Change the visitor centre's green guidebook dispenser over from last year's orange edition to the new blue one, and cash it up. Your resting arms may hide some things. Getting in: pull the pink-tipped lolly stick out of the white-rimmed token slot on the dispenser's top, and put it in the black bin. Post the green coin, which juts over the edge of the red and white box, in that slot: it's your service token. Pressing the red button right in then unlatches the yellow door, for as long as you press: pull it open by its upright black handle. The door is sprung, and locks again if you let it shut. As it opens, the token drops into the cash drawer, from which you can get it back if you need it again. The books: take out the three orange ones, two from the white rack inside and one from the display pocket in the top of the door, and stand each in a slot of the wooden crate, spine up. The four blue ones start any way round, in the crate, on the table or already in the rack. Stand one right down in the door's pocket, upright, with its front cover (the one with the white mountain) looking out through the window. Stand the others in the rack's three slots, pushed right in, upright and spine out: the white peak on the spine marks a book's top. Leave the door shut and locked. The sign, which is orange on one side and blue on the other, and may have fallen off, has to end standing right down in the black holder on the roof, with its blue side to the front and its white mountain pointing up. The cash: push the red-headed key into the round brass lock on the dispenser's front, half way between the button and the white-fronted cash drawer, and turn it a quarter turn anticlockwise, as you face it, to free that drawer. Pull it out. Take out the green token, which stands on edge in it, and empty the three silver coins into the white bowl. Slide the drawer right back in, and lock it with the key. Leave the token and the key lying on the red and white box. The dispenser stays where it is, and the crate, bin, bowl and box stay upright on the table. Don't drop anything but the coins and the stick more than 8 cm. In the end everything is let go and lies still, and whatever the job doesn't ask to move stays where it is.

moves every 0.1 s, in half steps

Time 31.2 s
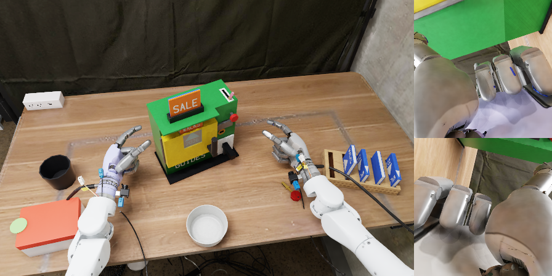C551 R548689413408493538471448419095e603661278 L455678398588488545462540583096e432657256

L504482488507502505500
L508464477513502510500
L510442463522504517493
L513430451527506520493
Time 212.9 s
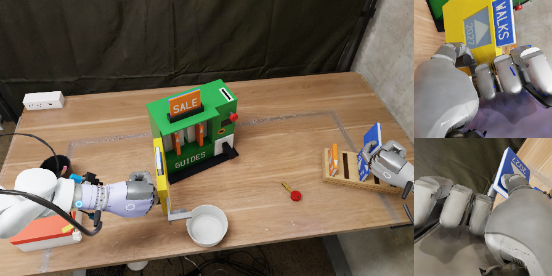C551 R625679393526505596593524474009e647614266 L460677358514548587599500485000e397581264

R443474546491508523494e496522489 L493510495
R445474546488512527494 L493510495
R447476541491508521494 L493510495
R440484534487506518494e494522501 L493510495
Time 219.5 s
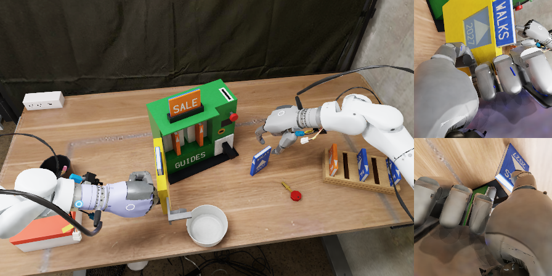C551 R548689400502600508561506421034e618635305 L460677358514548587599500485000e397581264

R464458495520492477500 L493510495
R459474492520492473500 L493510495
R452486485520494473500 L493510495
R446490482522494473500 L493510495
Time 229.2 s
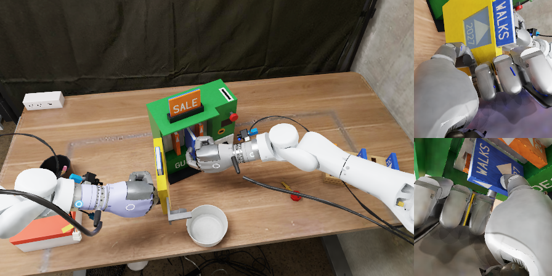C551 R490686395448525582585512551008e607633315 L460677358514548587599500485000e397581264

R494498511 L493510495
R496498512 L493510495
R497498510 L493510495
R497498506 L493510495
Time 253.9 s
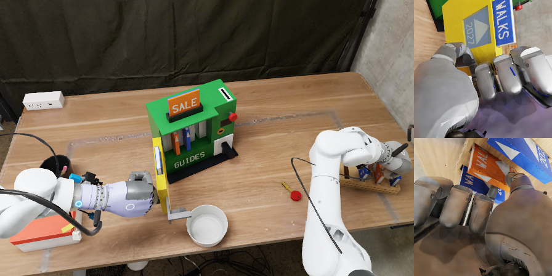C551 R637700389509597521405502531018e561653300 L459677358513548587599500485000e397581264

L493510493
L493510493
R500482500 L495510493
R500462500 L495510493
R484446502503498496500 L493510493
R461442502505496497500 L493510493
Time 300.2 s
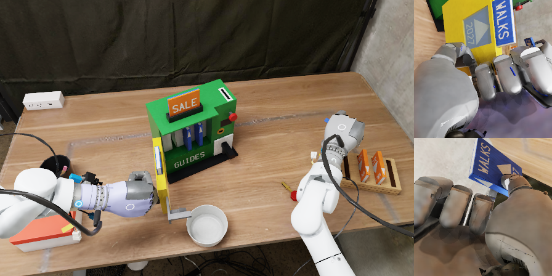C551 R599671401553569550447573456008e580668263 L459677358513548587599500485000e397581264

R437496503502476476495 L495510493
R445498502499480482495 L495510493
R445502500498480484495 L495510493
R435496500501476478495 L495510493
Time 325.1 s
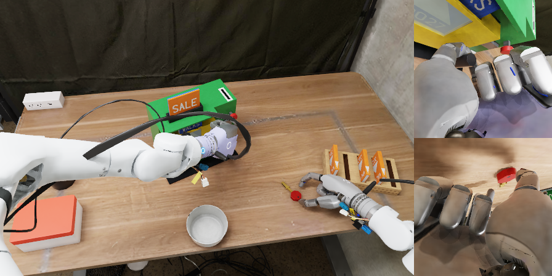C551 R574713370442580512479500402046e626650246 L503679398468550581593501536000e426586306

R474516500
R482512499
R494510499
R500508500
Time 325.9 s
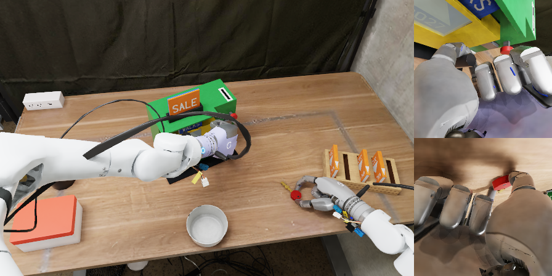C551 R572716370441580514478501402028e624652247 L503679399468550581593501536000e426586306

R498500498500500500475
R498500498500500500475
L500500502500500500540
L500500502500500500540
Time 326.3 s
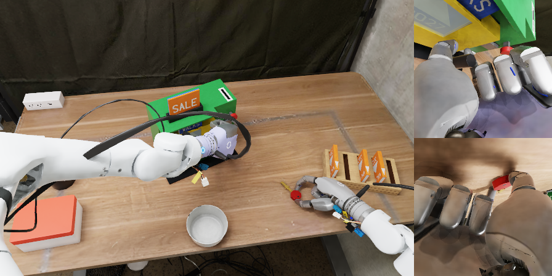C551 R572716370441580514478501402028e624652247 L502679399468550581593501536025e426586306

L502500500500500500528
L502502498500500500509
hold
hold
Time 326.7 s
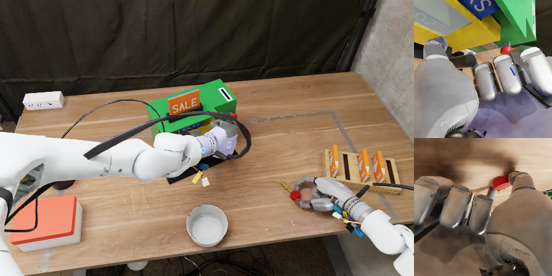C551 R571716370441580514478501402028e624652246 L503679399468550580593501537042e426586306

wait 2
R500478500
R500456500
R482440510
R465440517502502498490
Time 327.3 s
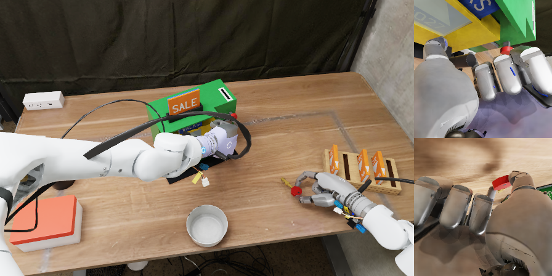C551 R570708371442580514477500403028e625651245 L503679399468550580593501537042e426586306

R468458513
R459468514 L504492488
R446472520500502500490 L510484475
R436464525 L510480473
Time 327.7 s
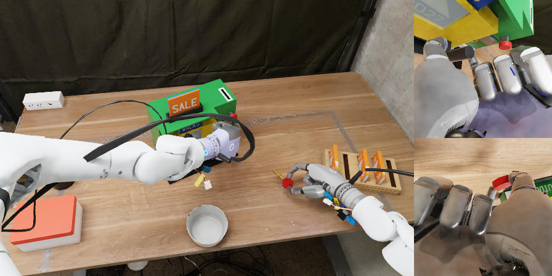C551 R561702374443580515476501403028e623653246 L504678395468550580593501536042e425585306

R432464524502502502490 L511476469
R431466526 L512472459
R430466524502502502490 L514470458
R430464524 L499488455508502501492
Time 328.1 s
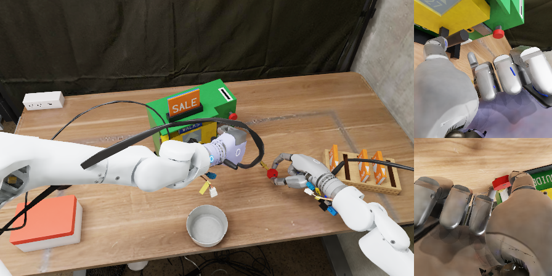C551 R550697379443580517473501404028e618657251 L507673388468549581593500536042e423582304

R428466524500502502490 L481508453516500504492
R430466524 L472528445513498506500
R431464526502502502490 L475546448509500505495
R431466528500504502490 L477558454511500506495
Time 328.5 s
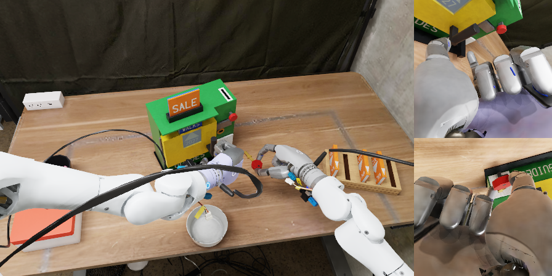C551 R539692383443580518471501404028e612660256 L504676380467539586593500536034e419586301

R431466526e469512548 L474564458509500505500
R437468527502502502490e473508548 L478562458507500505500
R449476527 L480550469506500503500
R456480522 L483542475504500503500
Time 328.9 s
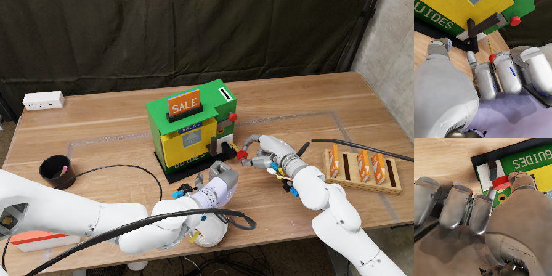C551 R527687389443580520468500405028e605663265 L500686373466531589594500535032e419595300

R469486520500502500490 L485534480504500503500
R478490515 L486524486
R482496513 L488520488502500502500
R487500516 L489516492504498503500
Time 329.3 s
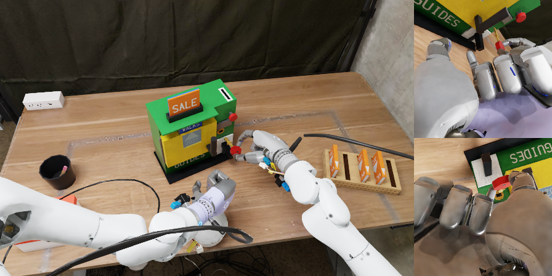C551 R523685392443580520467500406028e602664269 L498690370466528590594500535032e418598299

R491500517 L489516490
R492498515 L494516489502500500500
R492498515 L493514491
R492498515 L491516491502500502500
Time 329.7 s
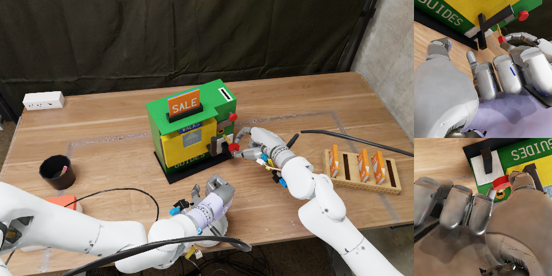C551 R522685395443580520467500406028e601664272 L498693368466527590594500535032e418601299

R492500511 L491512495
R495500505 L494508497
L496502499
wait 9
R498502502501500504490
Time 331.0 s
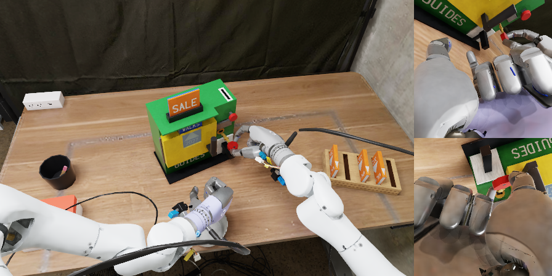C551 R521685396443579520468500405028e600664273 L497694367466526590594500535032e418601298

R497506504505502509490
R504506503505502507490
R506508499
R506502501
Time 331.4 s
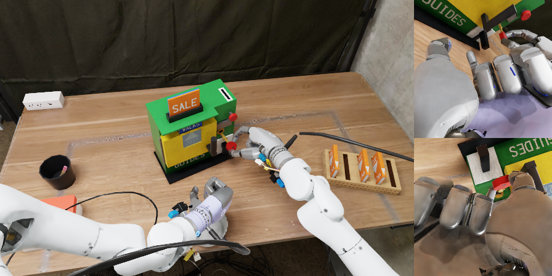C551 R520686396440577522467501405028e599664271 L497694367466526590594500535032e418601298

R504500503
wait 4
R501500504499500496490
R501500508497498491490
R497496510499498494490
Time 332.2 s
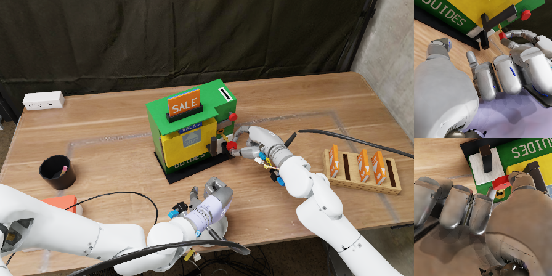C551 R521686397442579521468501405028e599664273 L497694367466526590594500535032e418601298

R496496512
R497500510
R495502509
R493500509
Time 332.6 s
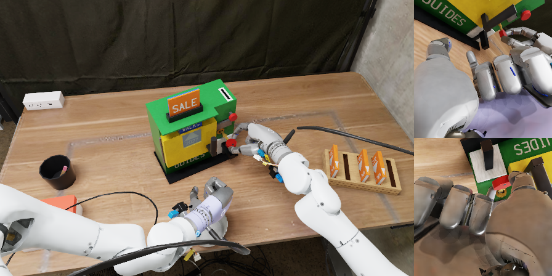C551 R520686399443579521468502405028e599663275 L497694367466526590594500535031e418601298

R493500509
R495498505
R496498501
hold
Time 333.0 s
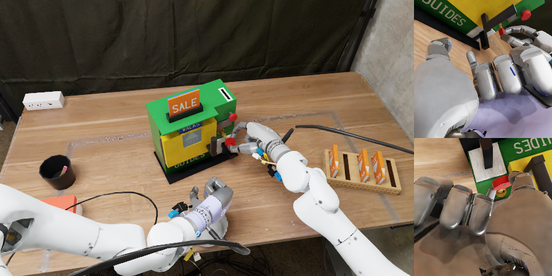C551 R520686400442579521468502405028e598663276 L497694367466526590594500535031e418601298

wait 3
R495500507
R492500515
R494500513
R494500511
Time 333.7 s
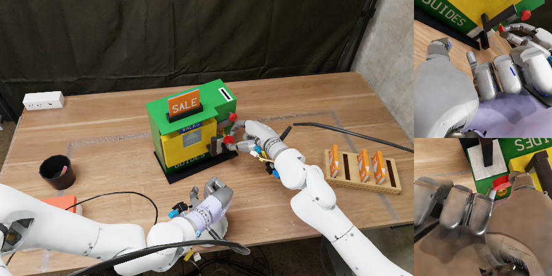C551 R519686402443579521468502405028e597663278 L497694367466526590594500535031e418601298

R494500511
R492500513
R495498507506500485490
R498498502514500472490
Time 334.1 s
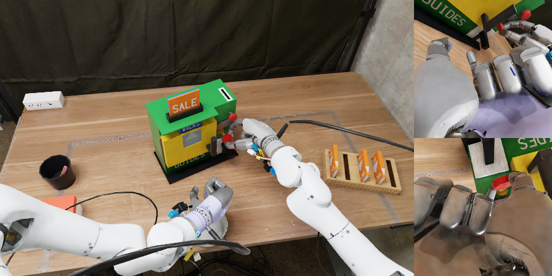C551 R518686403448582523468506406028e596663280 L497694367466526590594500535031e418601298

R496498499520498473490
R494492501523496479490
R492488501527494482490
R490490500531492482490
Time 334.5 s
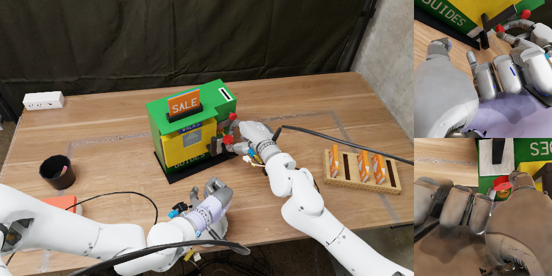C551 R518687403460585534471524407028e598662280 L497694367466526590594500535031e418601298

R490488500533488481490
R488486498533486481490
R488484498533484481490
R486486498529484484490
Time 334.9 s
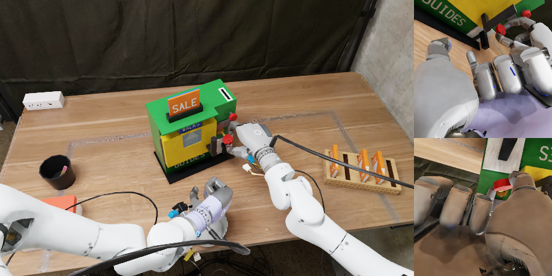C551 R519687404469581549483546413028e602661279 L497694367466526590594500535031e418601298

R486488498527482482490
R486488498527480482490
R486490498525480481490
R486492498523480481490
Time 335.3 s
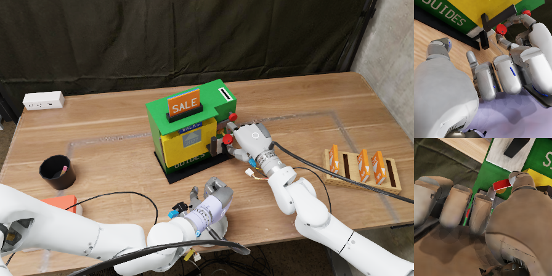C551 R518687404474576559500562421028e607659281 L497694367466526590594500535031e418601298

R486492498521478481490
R486494498519478479490
R486494498518486474490
R486494496517492470490
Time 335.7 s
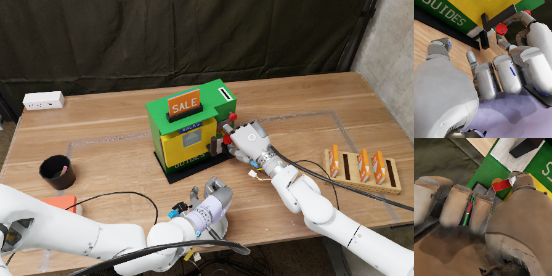C551 R518686404481572567519570431028e610655284 L497694367466526590594500535031e418601298

R486496496515496470490
R486496496512496473490
R486498496512496473490
R488498496514496474490
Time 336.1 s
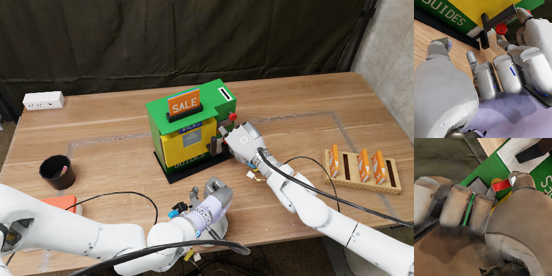C551 R517686404495567574535571438028e611654287 L497694367466526590594500535031e418601298

R489498494508498485490
R489498494
R490498497
R490498497
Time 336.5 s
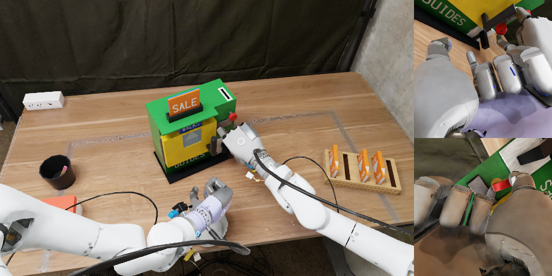C551 R517686404498566575538570440028e611654287 L497694367466526590594500535031e418601298

R490498497
R490498497
R490498497
R490498497
R490498497
R490498497
R490498497
R490498497
R490498497
R490498497500498502523
R490498497500498502523
R490498497500498500518
hold
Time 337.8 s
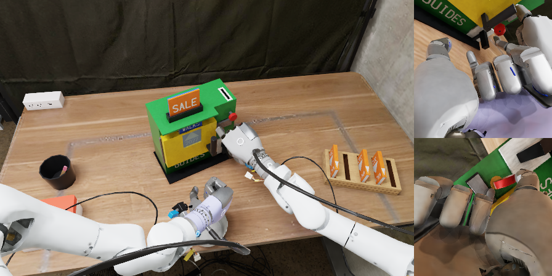C551 R516686404497566576538571440044e611654287 L497694367466526590594500535031e418601298

R496500497
R496500497
R496500497
R502490474
R509482453
R514482447496502514500
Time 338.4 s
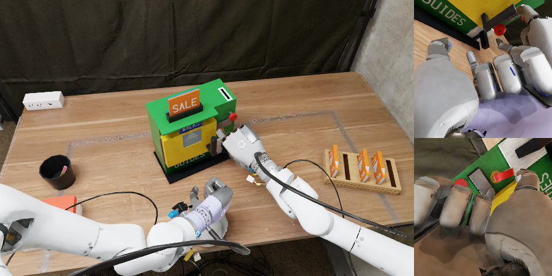C551 R517683398496566575537571440045e614654284 L497694367466526590594500535031e418601298

R519488456491508523500
R517494468489512531500
R511498477489512535500
R511504483487514534495
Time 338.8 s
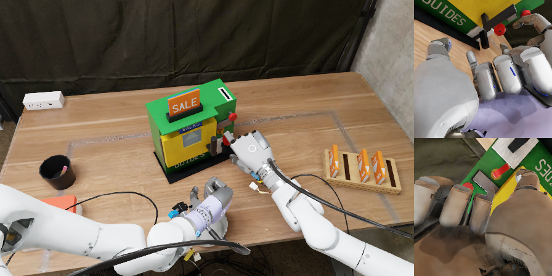C551 R519682393487569571516572432045e614656276 L497694367466526590594500535031e418601298

R512504488487516534495
R514506488489516535500
R514508488489514535500
R514514490487516534500
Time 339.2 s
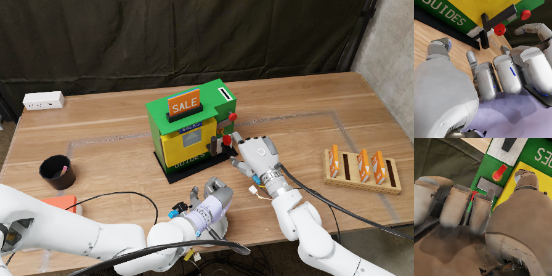C551 R521682391476570567491567426043e610660269 L497694367466526590594500535031e418601298

R516516490487516534500
R515520492485516534495
R517526494485516532495
R514526498485516532500
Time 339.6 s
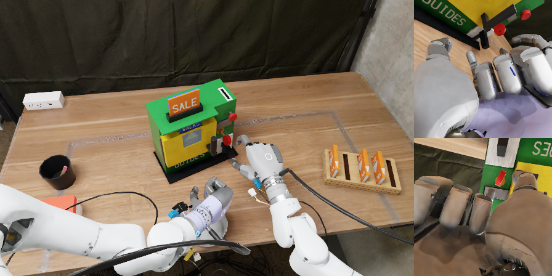C551 R523685389465570563468554422037e603664263 L497694367466526590594500535031e418601298

R514530500483516532500
R514530502483516532500
R512532502485516532500
R512534504485514534500
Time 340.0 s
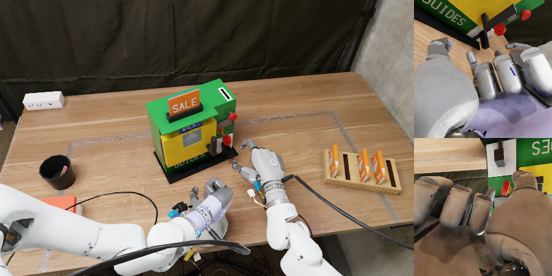C551 R525691390455567559449535422037e596667258 L497694367466526590594500535031e418601298

R511536506485514534500
R513536510485516532500
R510536512485514532500
R506534517485512532500
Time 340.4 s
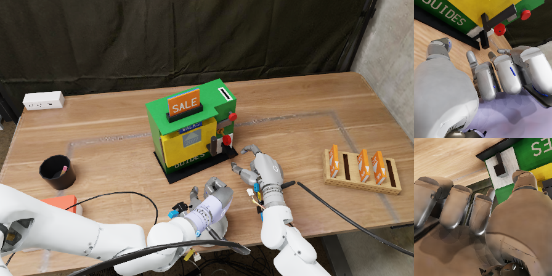C551 R525698392445561557436512424037e588668256 L497694367466526590594500535031e418601298

R503530521488512527500
R502520516493510517500
R498510516497504508500
R496506516
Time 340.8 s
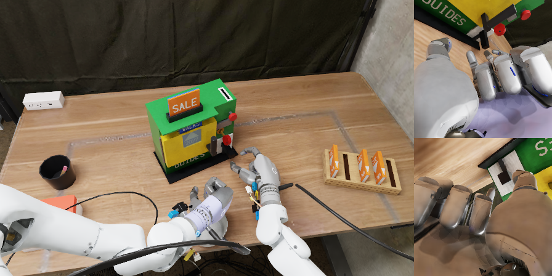C551 R525701395442558557431502427037e583669257 L497694367466526590594500535031e418601298

R493502517
R494504515500502502500
R492504513
R492504513
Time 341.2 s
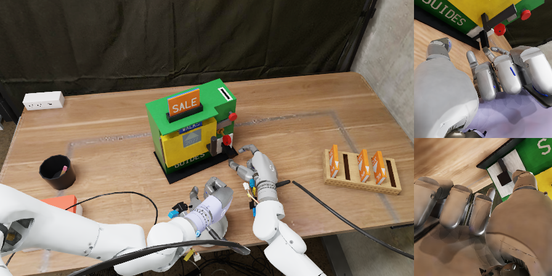C551 R524702398442558557431501428037e581669260 L497694367466526590594500535031e418601298

R492502511
R495502507
hold
hold
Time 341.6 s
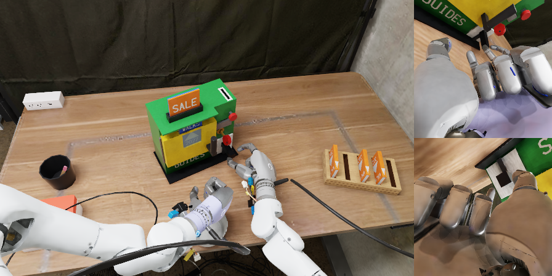C551 R523702399442558557431501428037e580669261 L497694367466526590594500535031e418601298

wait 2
R493502509
R485504520500500502500
R487502516
R490502515
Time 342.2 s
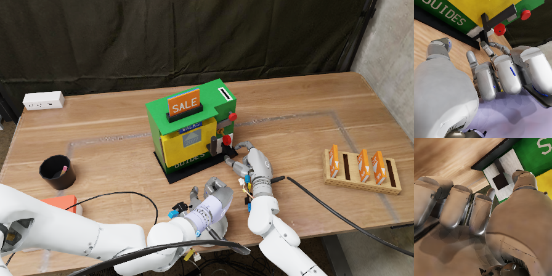C551 R521703402441557557431500428037e578668264 L497694367466526590594500535031e418601298

R490504515
R487504516498500500500
R492502513
R497502508498500500464
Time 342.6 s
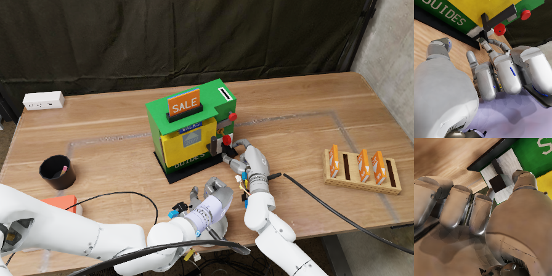C551 R519703404441558557431500428026e577668267 L497694367466526590594500535031e418601298

R500502502498500500464
R500502500500498500487
R500502500500498500487
R500502500500498500487
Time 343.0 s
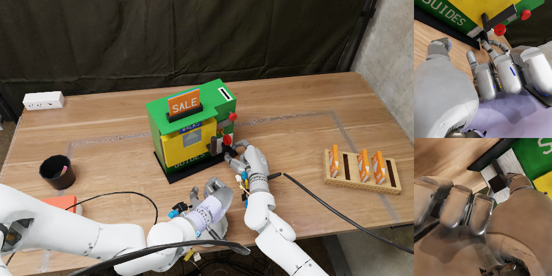C551 R519703404441558557431500428016e577668267 L497694367466526590594500535031e418601298

R501502496
R503502492
R506502487
R507502483
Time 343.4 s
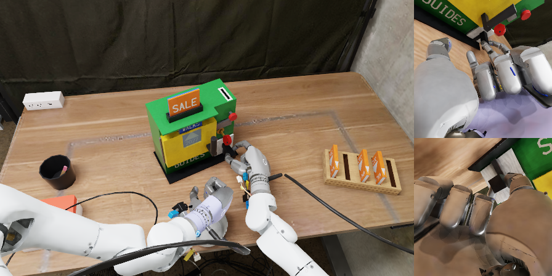C551 R520703403441557556431500428016e577668266 L497694367466526590594500535031e418601298

R504502488
R501502494
hold
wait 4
R506502487502498500490
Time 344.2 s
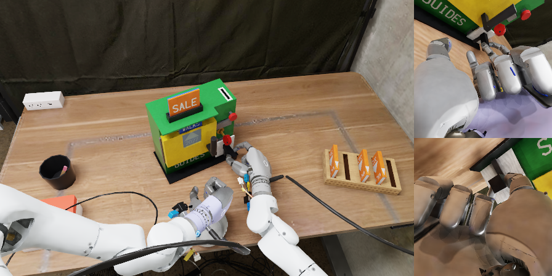C551 R520703402441557556431500428016e579668264 L497694367466526590594500535031e418601298

R514504476504496503490
R520504461
R525502451
R531502442
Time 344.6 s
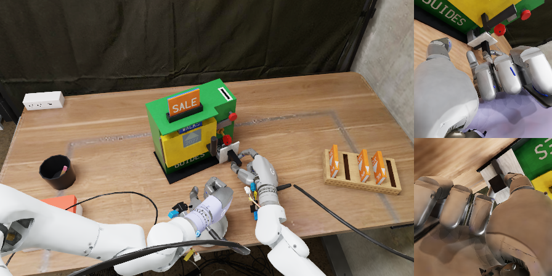C551 R525704394439556556432500426016e583668257 L497694367466526590594500535031e418601298

R532502438
R532500436
R532500438
R520498461
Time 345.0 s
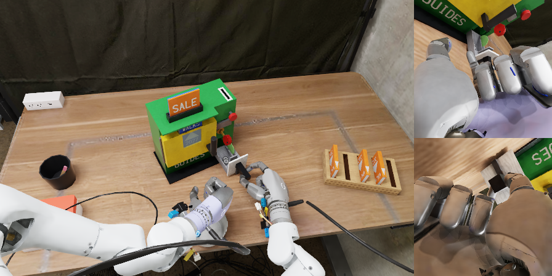C551 R530705382439557555433500426016e589667246 L497694367466526590594500535031e418601298

R519494468
R522482473
R522486475
R522482475
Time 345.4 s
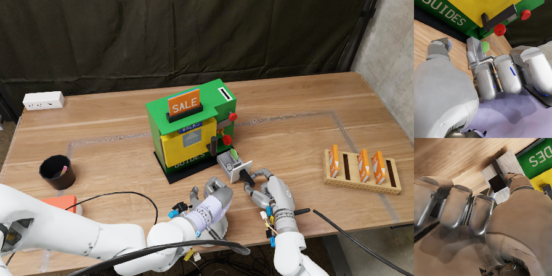C551 R533703376439556555433499426016e592666240 L497694367466526590594500535031e418601298

R524474473
R521474479
R517478484
R511486494
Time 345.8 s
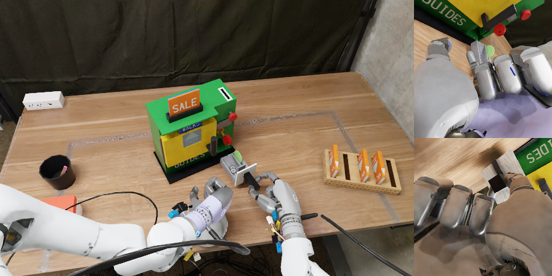C551 R535700371439556555433499426016e595664235 L497694367466526590594500535031e418601298

R508492501
R507494505
R507494507
R507494507
R507494507
R507494507
R507494507
